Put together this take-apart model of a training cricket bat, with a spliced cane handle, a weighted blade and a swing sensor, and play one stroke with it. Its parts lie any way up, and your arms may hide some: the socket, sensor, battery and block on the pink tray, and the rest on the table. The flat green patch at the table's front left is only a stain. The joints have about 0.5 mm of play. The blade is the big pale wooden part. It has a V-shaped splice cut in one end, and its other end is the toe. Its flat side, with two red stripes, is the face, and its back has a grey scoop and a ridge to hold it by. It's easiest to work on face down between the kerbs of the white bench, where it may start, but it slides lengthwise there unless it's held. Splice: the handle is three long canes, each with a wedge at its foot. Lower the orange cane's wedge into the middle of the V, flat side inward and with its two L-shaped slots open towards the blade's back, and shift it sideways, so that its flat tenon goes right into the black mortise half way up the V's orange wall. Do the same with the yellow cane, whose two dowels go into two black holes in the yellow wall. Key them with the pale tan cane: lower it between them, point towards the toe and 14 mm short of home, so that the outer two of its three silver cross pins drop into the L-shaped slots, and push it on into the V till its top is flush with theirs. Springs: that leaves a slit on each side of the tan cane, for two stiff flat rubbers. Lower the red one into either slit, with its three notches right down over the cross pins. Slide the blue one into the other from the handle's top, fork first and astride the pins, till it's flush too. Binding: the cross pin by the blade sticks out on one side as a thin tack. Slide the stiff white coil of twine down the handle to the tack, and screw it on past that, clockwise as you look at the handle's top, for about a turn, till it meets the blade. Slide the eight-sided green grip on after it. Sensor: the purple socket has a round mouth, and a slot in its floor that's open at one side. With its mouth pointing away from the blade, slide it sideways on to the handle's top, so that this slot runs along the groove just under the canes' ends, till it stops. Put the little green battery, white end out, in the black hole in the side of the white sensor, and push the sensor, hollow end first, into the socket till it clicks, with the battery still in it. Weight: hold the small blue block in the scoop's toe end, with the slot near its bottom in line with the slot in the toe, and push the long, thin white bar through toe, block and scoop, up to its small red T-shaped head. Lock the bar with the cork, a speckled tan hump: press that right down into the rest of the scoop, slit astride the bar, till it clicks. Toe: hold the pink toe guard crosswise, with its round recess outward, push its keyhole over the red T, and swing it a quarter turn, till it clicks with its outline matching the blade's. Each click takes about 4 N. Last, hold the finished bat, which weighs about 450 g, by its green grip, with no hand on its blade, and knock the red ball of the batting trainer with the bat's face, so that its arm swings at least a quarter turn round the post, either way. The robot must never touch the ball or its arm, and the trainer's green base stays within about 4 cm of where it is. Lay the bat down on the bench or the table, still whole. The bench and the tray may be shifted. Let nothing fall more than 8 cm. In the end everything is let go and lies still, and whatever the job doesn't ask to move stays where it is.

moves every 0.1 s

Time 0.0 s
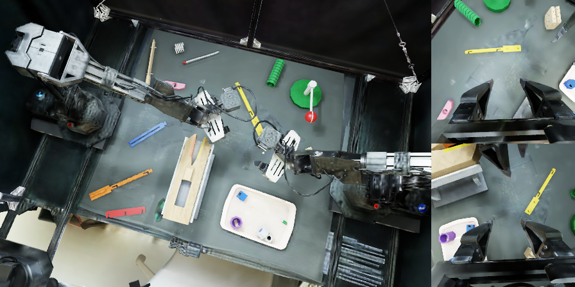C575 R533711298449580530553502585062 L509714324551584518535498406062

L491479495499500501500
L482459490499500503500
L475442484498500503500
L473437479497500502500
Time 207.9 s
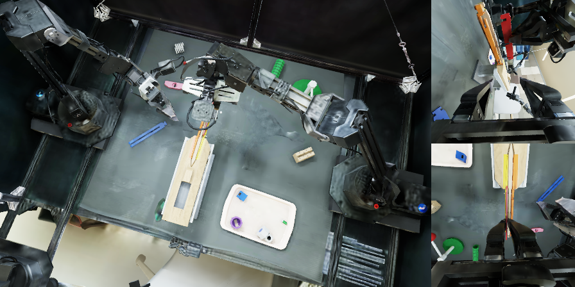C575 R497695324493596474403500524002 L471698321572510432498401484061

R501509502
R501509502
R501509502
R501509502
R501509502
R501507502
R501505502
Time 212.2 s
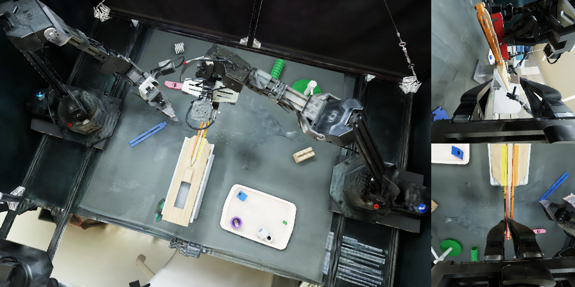C575 R496700326495596474403501525002 L471698321572510432498401484061

R498503499
R497503499
R497503499
R496502499
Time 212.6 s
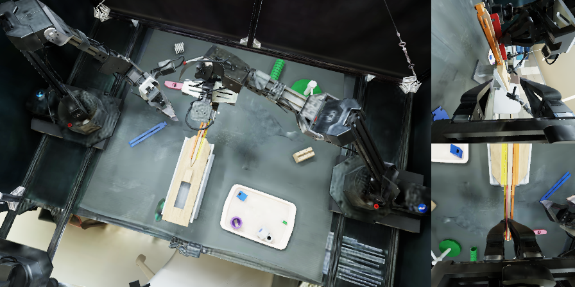C575 R496701326495596473403502524002 L471698321572510432498401484061

R496502499
R497502499
R497502499
R498503498
R500500500
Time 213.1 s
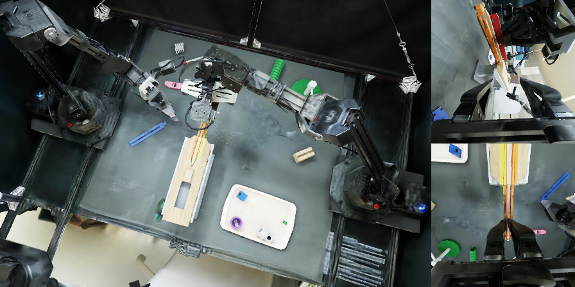C575 R495701326494596474403501524002 L471698321572510432499401485061

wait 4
R500499499
hold
R499499499
R499499499
R498498499
R497498498500499500499
R496498498
R497498498
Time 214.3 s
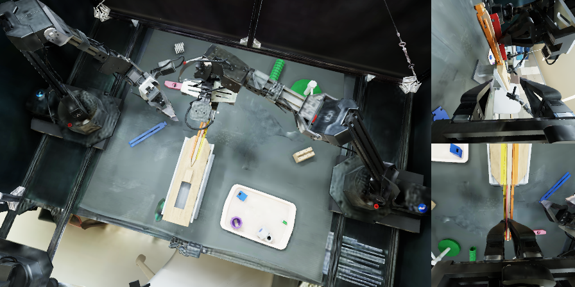C575 R495701326495596473403502523002 L471698321572510432499401485061

R497498498
R497498498
R497499498
R497498498
R497498498
R497498498
R497498498
R497498498
R497498498
R498499498
R498499498
R497498498
R498498498
R498498498
R498498498
R498498498
R498498498
R498498498
R498498498
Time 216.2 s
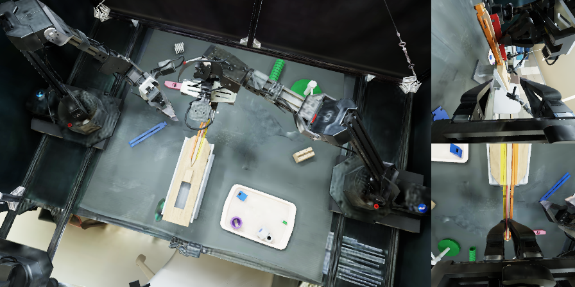C575 R495701326495596473403502523002 L471698321572510432499401485061

R498498498
R499498499
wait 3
R499501500
R499502500
R499502500
R500503499
R500504499
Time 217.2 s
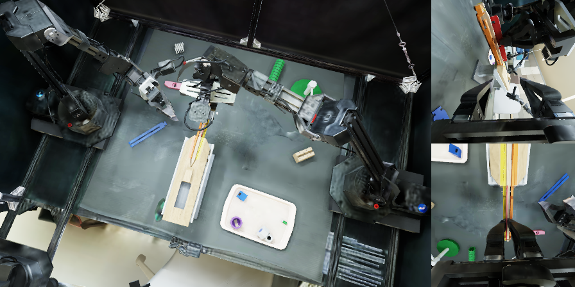C575 R494701326495596474403501523002 L471698321572510432499401485061

R501505500499499499499
R501504500
R501504500
R501503500
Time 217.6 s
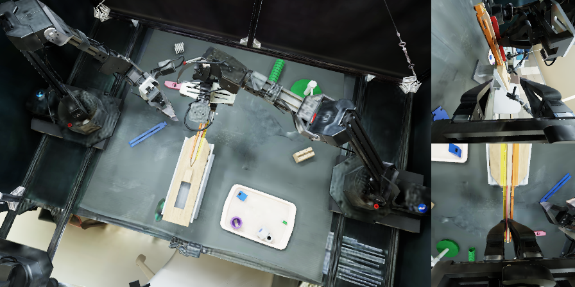C575 R494702326495596473403502523002 L471698321572510432499401485061

R501504500
R501504499
R502504499
R502503499
R502503499
R500500500
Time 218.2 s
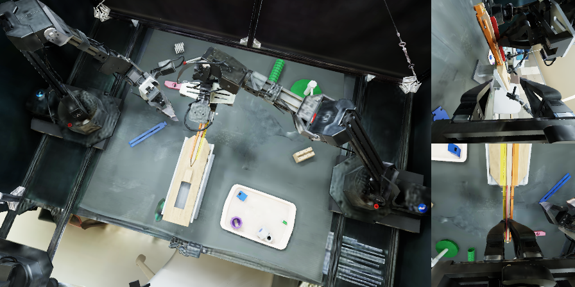C575 R494702326495596473403501522002 L471698321572510432499401485061

hold
hold
hold
hold
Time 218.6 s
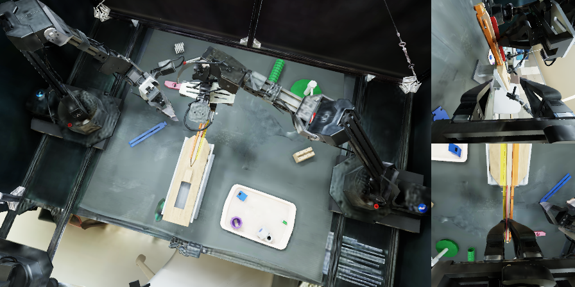C575 R494702326496596473402502522002 L471698321572510432499401485061

R500500500500500501514
R500500500501500501508
R501499500
R502495499
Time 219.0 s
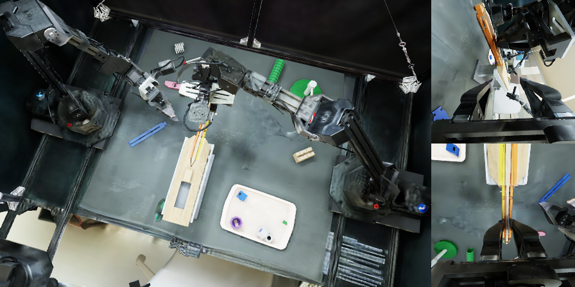C575 R494703326495596473403501522009 L471698321572510432499401485061

R502489499
R502484500
R501485501
R500491501
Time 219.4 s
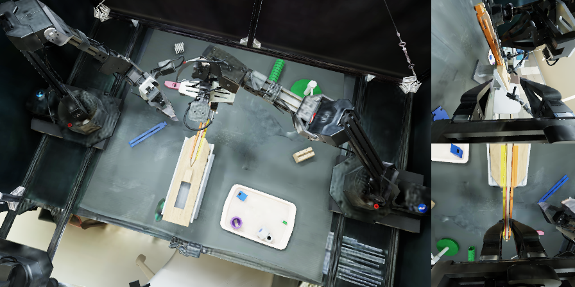C575 R494700325495596473402501521009 L471698321572510432499401485061

R501495501
R500496501
R501496501
R501496500
R501497501
R501497501
R501497501
R501497501
R501497501
R501497501
R501497501
R501497500
R501498500
R501498500
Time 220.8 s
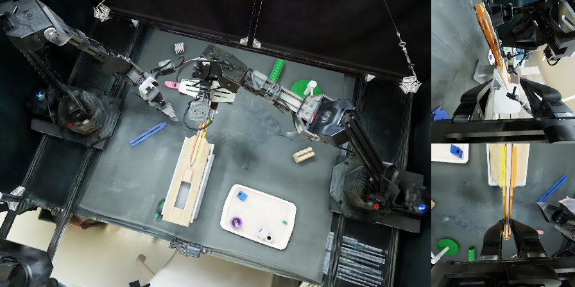C575 R494699326495596474402501522009 L471698321572510432499401485061

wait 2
R509492498 L495499492505506499500
R518485496 L490499483510512497500
R518478502500503504508 L486498478513516495500
R516475510500506508508 L485498478514518494500
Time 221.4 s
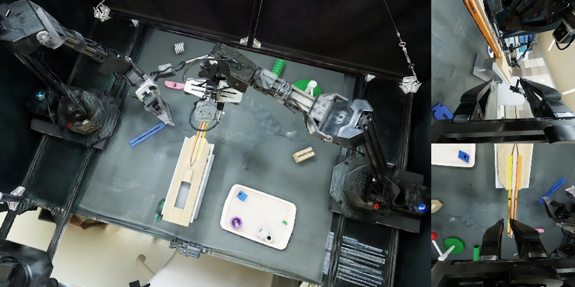C575 R498694324492596474403499524013 L467698315563515424494403476061

R511478520500510513518 L485499480515518493500
R508480526500512516514 L485501481515518492500
R505486528500512517521 L485502483515518492495
R504490527501512517514 L485503485515517492495
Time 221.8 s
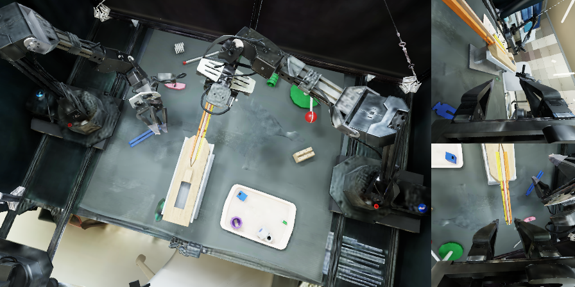C575 R501687332471593477409481537037 L461699309547524415480409463059

R504495526500512516521 L484504487515517491495
R504499527500513516515 L485505489514518491500
R503502527500513517515 L485505491514518491500
R504506528500513517508 L485505492514518491500
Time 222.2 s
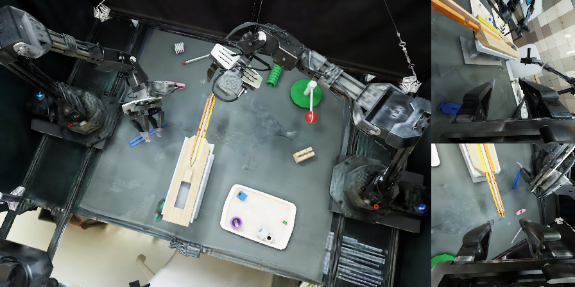C575 R502685341447584485423460550061 L453702304529536411461420454056

R504510528500513517500 L486505494513518490500
R504514528500514517500 L487506495513518490500
R503516524500512514500 L487507497513518490495
R503516521499510511500 L488507499512518490495
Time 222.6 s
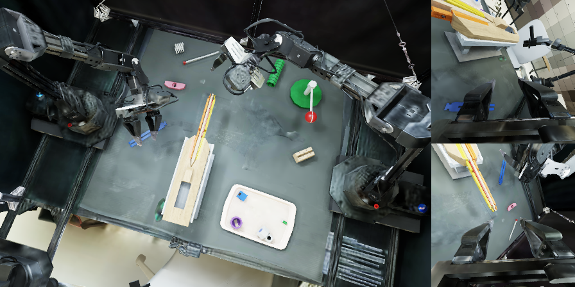C575 R502689349432573494438447558061 L447705303514546413443431455052

R502517516499508509500 L489507501512518490495
R503517515499508509500 L489507501512518490500
R503513511499506505500 L491506502512518489500
R502508507498504502500 L492506503511518489500
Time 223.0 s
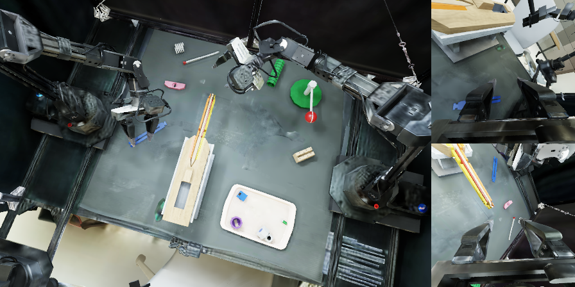C575 R503692352426567498446443561061 L443708303502556417429443460049

R501505504 L493507505511518489500
R502506503 L494507506511518489500
R502506503 L495507507511518489500
R502506504 L496507508511518489500
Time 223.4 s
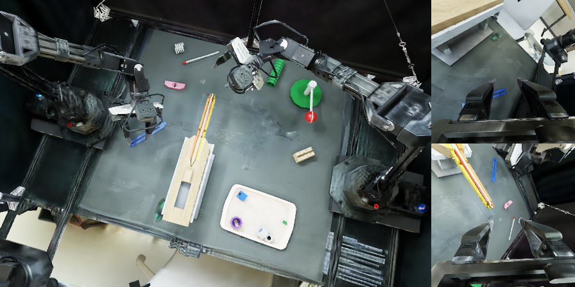C575 R503692352426567498446443562061 L439711306492566425415456471049

R502505504 L498506509510518489494
R501505503 L499506509510518489494
R502506503 L500506510510519489495
R502506504 L501506510510519489500
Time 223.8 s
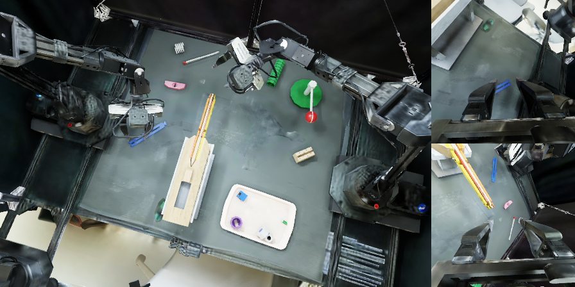C575 R503692352426567498446443562061 L436715310483576438405470490043

R501505503 L503505511509518489500
R502505504 L504505511509518489500
R502505504 L506505512509518489500
R501505503 L507504512509519488500
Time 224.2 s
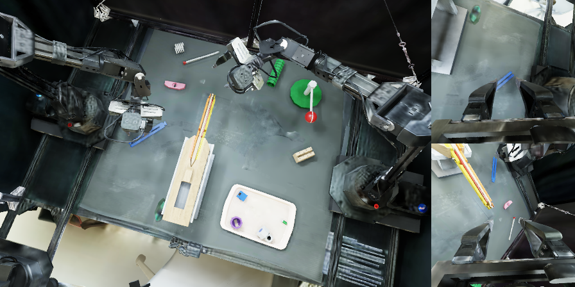C575 R503692352426567498446443562061 L436717314480583448402480507042

R501505503 L508504512509519488500
R502505504 L509503512509519489500
R502505504 L511503512509519489500
R501505503 L512502512509519489500
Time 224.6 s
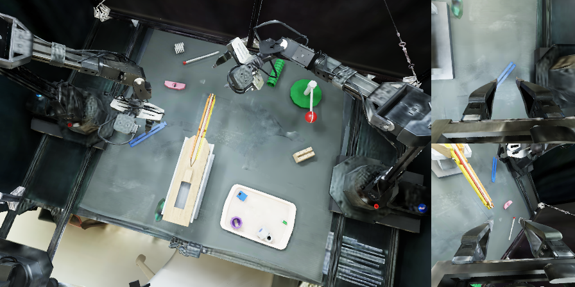C575 R503692352426567498446443562061 L437719318479590462405490529042

R501505503 L513502511509519489500
R502505504 L514501511508518489500
R502505504 L515501510508519489500
R501505503 L517500511508519489500
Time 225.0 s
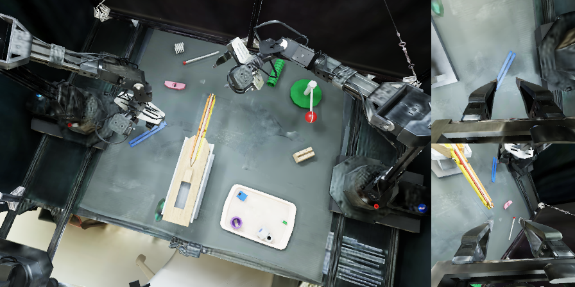C575 R503692352426567498446443562061 L440721323482595476413496550042

R501505503 L518499510508519489500
R502505504 L519499509508519489500
R502505504 L520498508508518489500
R501505503 L519498507508518490500
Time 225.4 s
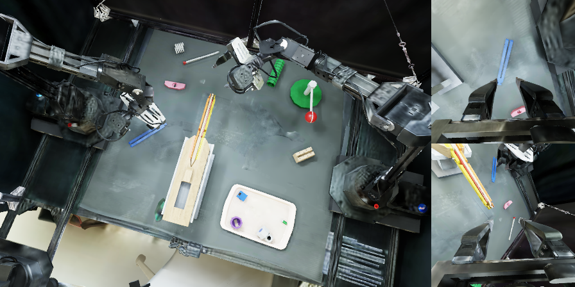C575 R503692352426567498446443562061 L444722326488599488427499568042

R501505503 L519498505507516490500
R502505504 L517498504506514491500
R502505504 L517498503505512492500
R501505503 L516498503505512493500
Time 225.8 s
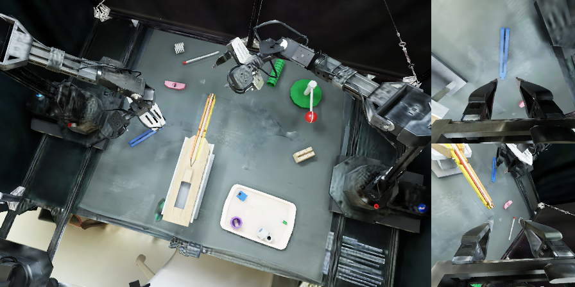C575 R503692352426567498446443562061 L449722328494600496439500579042

R501505503 L513501502504509494500
R502505504 L511504501503507495500
R502505504 L508506500501504497500
R501505503 L504508499
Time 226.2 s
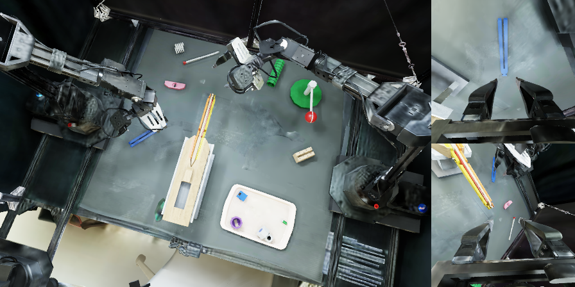C575 R503692352426567498446443562061 L451724329499600499445500583042

R501505503 L502508499
R502505504 L502508499
R502505504 L502508499
R501505503 L502508499
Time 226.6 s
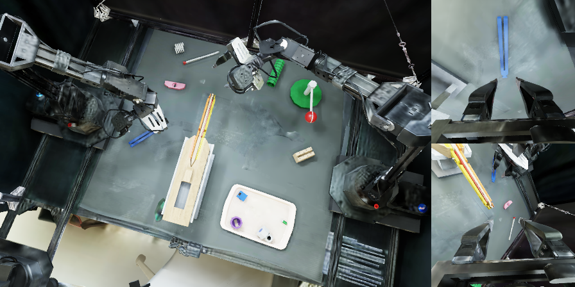C575 R503692352426567498446443562061 L452727329499600499445500584042

R501505503 L501505499
R502505504 L501503499
R502505504
R501505503
R501505503
R502505504
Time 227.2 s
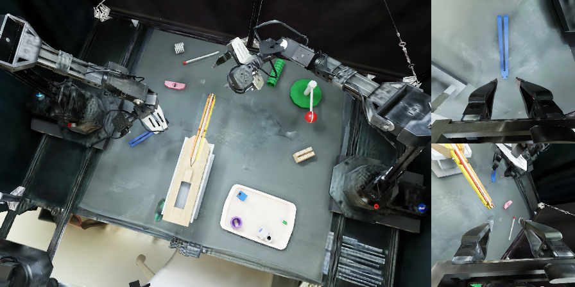C575 R503692352426567498446443562061 L452727329499600499445500584042

R502505504
R501505503
R501505503
R502505504
R502505504
R501505503
R501505503
R502505504
R502505504
R501505503
R501505503
R502505504
R502505504
R501505503
R501505503
R502505504
R502505504
R501505503
R501505503
R502505504 L498503497
R502505504 L496506495
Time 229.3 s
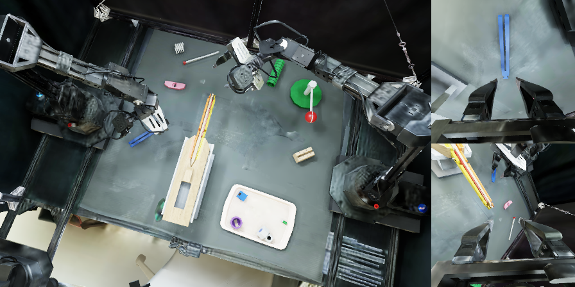C575 R503692352426567498446443562061 L452728328500600499446500584042

R501505503 L494507495
R501505503 L495508497500499500500
R502505504 L496509499
R502505504 L497508499
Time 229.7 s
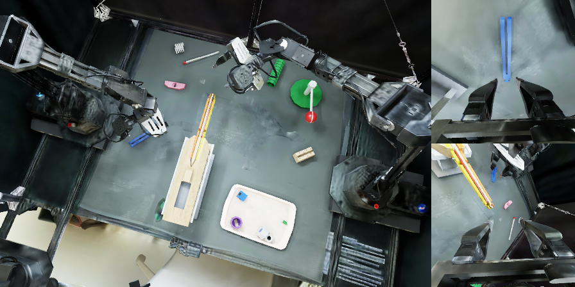C575 R503692352426567498446443562061 L451730327500600499445501584042

R501505503 L497507500
R501505503 L497506500
R502505504 L497506500
R502505504 L497506500
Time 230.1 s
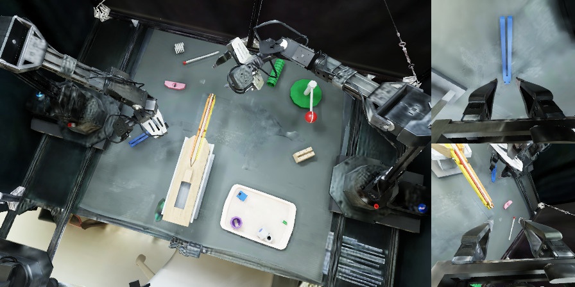C575 R503692352426567498446443562061 L451732327500600499445501584042

R501505503 L497504501
R501505503 L497503501
R502505504 L497502501
R502505504 L497501501
R501505503 L498501501
R501505503 L497501501
R502505504 L498501501
R502505504 L498501501
R501505503 L498501501
R501505503 L498501501
R502505504 L498501501
R502505504 L498501501
R501505503 L498501501
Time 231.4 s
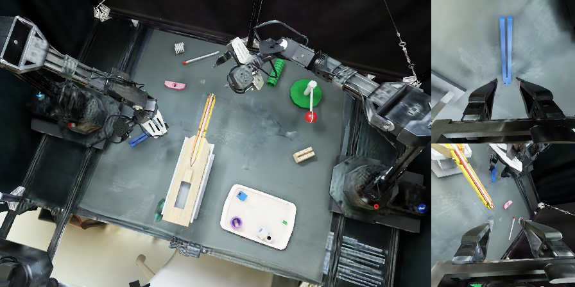C575 R503692352426567498446443562061 L451733327500600499445501584042

R501505503
R502505504
R502505504
R501505503
R501505503
R502505504
R502505504
R501505503
R501505503
R502505504
R502505504
R501505503
R501505503 L500501500
R502505504 L500502500
R502505504 L500502499
R501505503 L499502499
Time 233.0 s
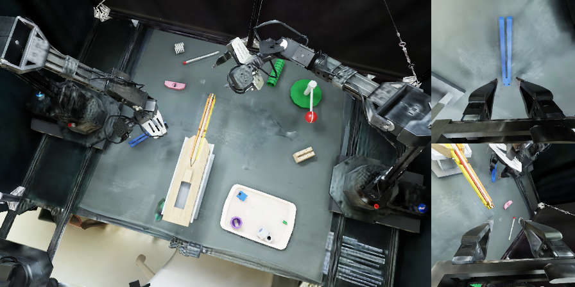C575 R503692352426567498446443562061 L450733327500600499445501584042

R501505503 L500502500
R502505504 L501502500
R502505504 L500503500
R501505503 L500502500
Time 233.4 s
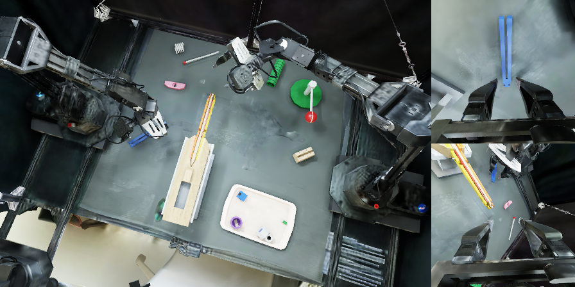C575 R503692352426567498446443562061 L450734327500600499445501584042

R501505503 L500502500
R502505504 L500502500
R502505504 L500502500
R501505503 L501502500
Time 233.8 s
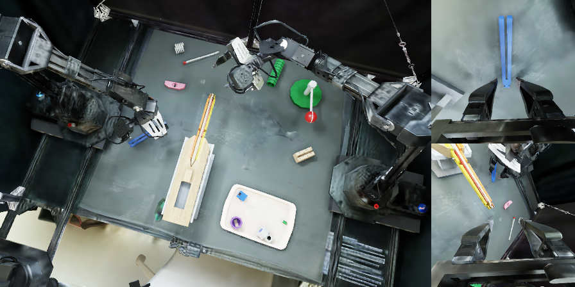C575 R503692352426567498446443562061 L450735327500600499445501584042

R501505503 L500500500
R502505504
R502505504 L499499500
R501505503
R501505503
R502505504 L499499500500500500460
R502505504 L499499500500500500460
R501505503 L500499500500500500472
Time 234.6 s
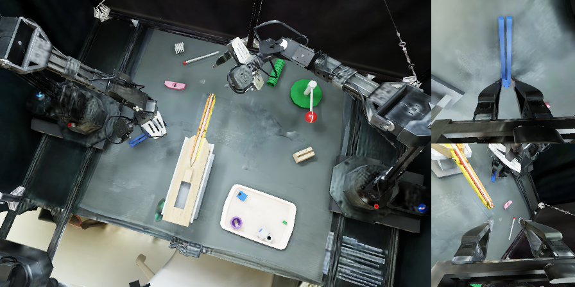C575 R503692352426567498446443562061 L450735327500600499445501584020

R501505503 L501499500500500500481
R502505504 L501499500500500500481
R502505504 L500499500500500500481
R501505503
R501505503
R502505504
R502505504
R501505503
R501505503
R502505504
R502505504
R501505503
R501505503
R502505504
R502505504
R501505503
R501505503
R502505504
R502505504
R501505503
R501505503
R502505504
R502505504
R501505503
R501505503
R502505504
R502505504
R501505503
R501505503 L500492500
R502505504 L501484500
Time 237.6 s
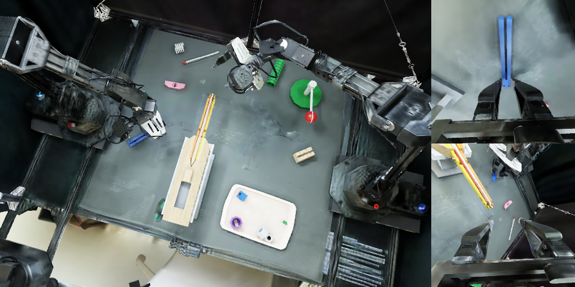C575 R503692352426567498446443562061 L449733327499600499445500584020

R502505504 L503472501
R501505503 L506463502501501498490
R501505503 L515466511503503494490
R502505504 L522472520506506490490
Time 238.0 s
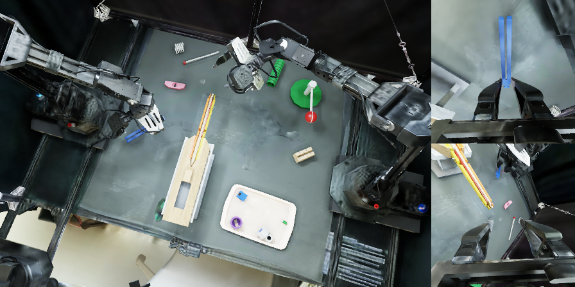C575 R503692352426567498446443562061 L451723329502600501447500585020

R502505504 L522481521506505490490
R501505503 L524484524507505490490
R501505503 L527483527508506488490
R502505504 L527484527508505488490
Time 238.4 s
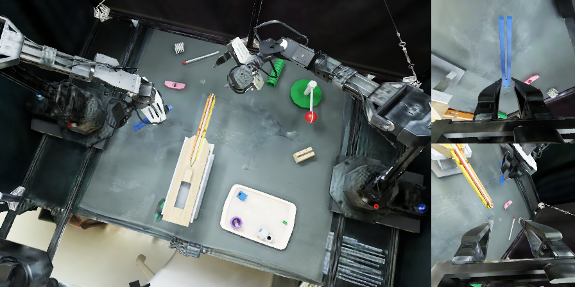C575 R503692352426567498446443562061 L458718337515599509453499588020

R502505504 L527482528508505488490
R501505503 L528481529509506488490
R501505503 L527480529509505488490
R502505504 L528479529509504488490
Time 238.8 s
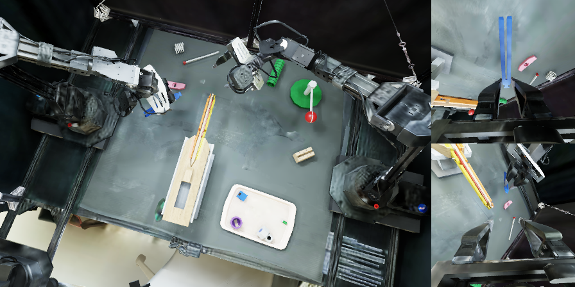C575 R503692352426567498446443562061 L466713347528594517458496591020

R502505504 L528477530510504487490
R501505503 L528477530510504487490
R501505503 L531472535511504485490
R502505504 L534468540513504483490
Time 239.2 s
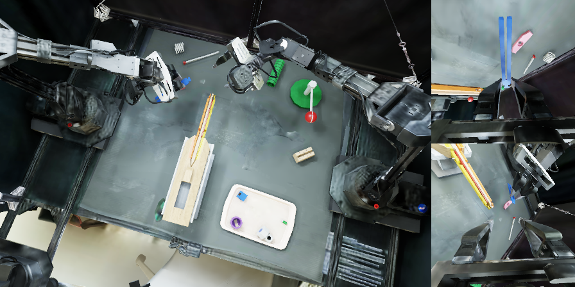C575 R503692352426567498446443562061 L475706358543586526462491592020

R502505504 L537464543514504481490
R501505503 L539463544513504480490
R501505503 L536467538510503481490
R502505504 L533471534507502482490
